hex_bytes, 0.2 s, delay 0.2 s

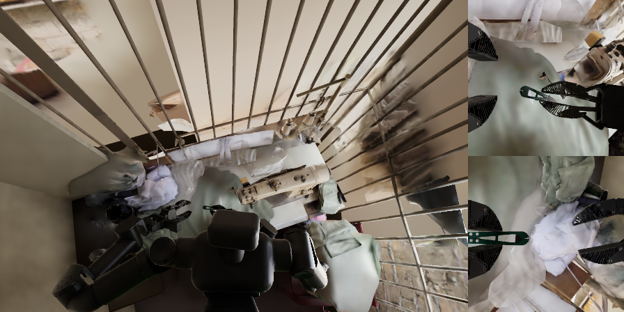R -99 1294 163, -79 46 40, 23 -38 89, 17. L -226 1224 164, 58 70 41, 2 50 -87, 45. Camera 1454, 1 94 35, 100 -1 0

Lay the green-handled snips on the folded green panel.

80F81A80A7E27F47E6FBA80A7F98037FF80080B9A9
